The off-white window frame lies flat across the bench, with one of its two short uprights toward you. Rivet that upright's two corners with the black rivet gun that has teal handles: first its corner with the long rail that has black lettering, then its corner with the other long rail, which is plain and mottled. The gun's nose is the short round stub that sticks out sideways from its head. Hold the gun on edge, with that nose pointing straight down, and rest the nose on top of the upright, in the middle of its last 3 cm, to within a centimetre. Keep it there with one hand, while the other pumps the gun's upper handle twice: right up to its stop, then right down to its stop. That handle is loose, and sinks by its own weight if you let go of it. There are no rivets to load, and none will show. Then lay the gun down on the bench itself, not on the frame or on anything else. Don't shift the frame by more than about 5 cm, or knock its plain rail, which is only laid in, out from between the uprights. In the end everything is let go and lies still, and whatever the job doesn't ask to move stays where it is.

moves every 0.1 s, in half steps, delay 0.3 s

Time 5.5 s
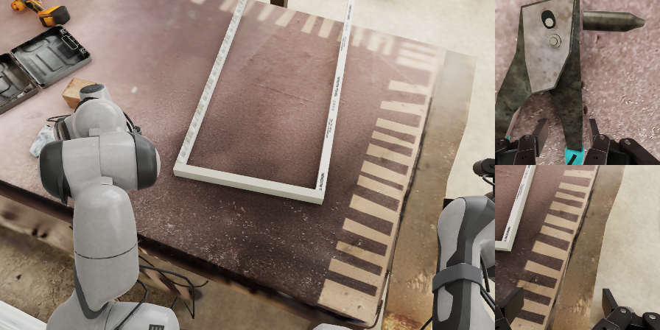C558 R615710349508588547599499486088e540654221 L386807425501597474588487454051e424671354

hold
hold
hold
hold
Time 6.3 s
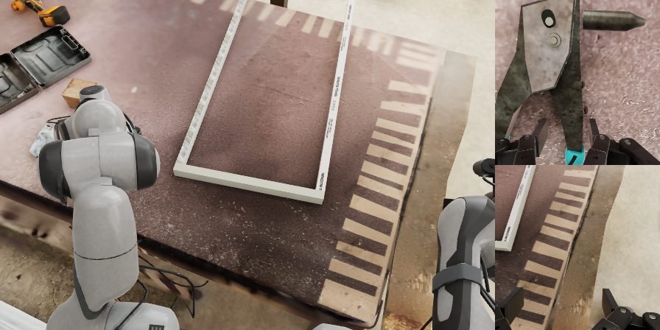C558 R615710349508588547599499486088e540654221 L386807425501597475588487454051e424670353

L502502497498500499463
L500502497498500499472
L500502497498500499473
L500502497498500499473
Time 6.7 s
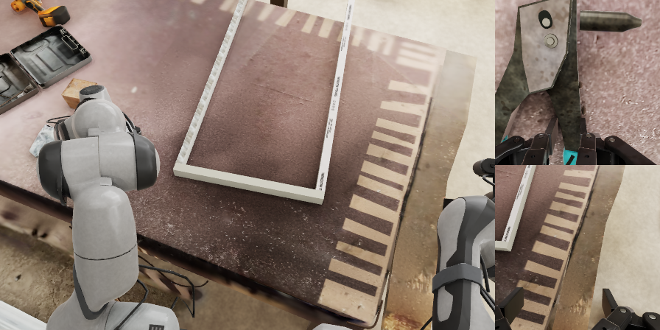C558 R615710349508588547599499486088e540654221 L386807425501597476588487454028e424670353

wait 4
L500488497
L500476497
L511442499497492498490
L522408501494484495490
L547380508487464490490
L566360523481444488490
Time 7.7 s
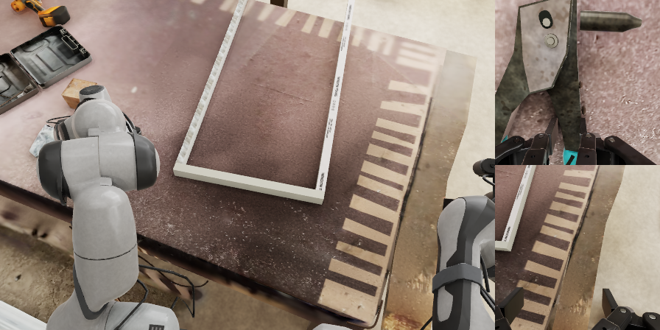C558 R615710349508588547599499486088e540654221 L387806425502597475588486454028e424669353

L580356534476432489490
L586366538472426491490
R498504506500500503462 L592380538466424495490
R495508514500498507462 L596392536461426498490
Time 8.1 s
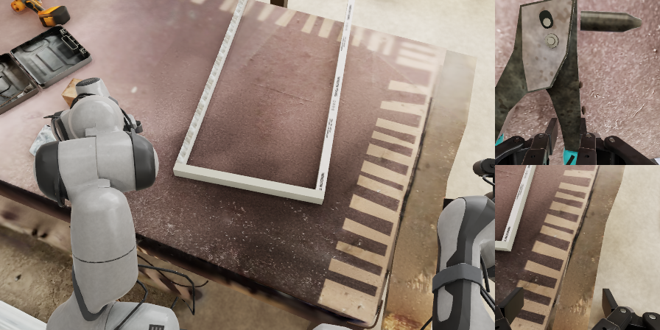C558 R615710349508588547599499486088e540654221 L397795423516593466593475475028e424668352

R486520532499498517465 L605402537454428500490
R478530551499496527476 L614410539450428502490
R469542580500496540486 L622416541448430506490
R466548600499496547500 L629418538446434509490
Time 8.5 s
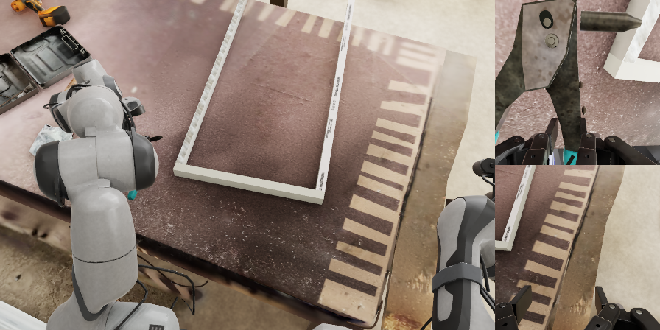C558 R615711350506588547599500486064e542653222 L414782424535584459594468515028e424669353

R470552615500496553500 L634418535442436511490
R475556625502496554500 L639418533440440512490
R482558625504498551500 L644422529439442514490
R487556623504500548500 L648426527438444515490
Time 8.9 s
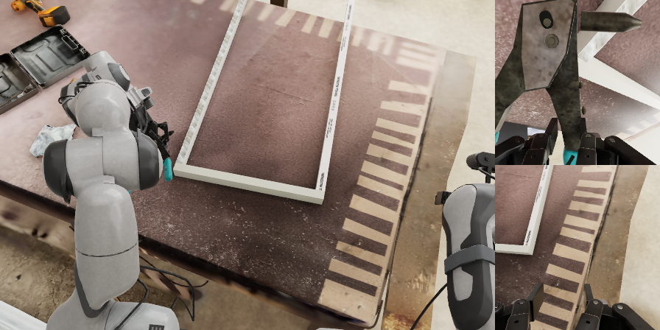C558 R607719360486587547597522488050e551649229 L435774427551571452582476552028e425674356

R490554618506500542500 L653428524435446516490
R492550612507500540500 L657430519432448516490
R494544604508500536500 L659432516431450515490
R494542596507500533500 L663436514429452517490
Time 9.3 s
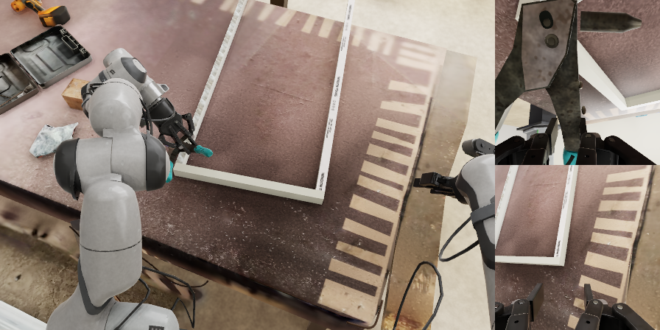C558 R601727376462578549586549489050e564642245 L458767430563559449563498577028e429678358

R496536588508500529500 L664438512427454517490
R497532583508500526500 L667442512427454517490
R499528574507500523500 L667448512427454517490
R501528571507498520500 L670454512427454517490
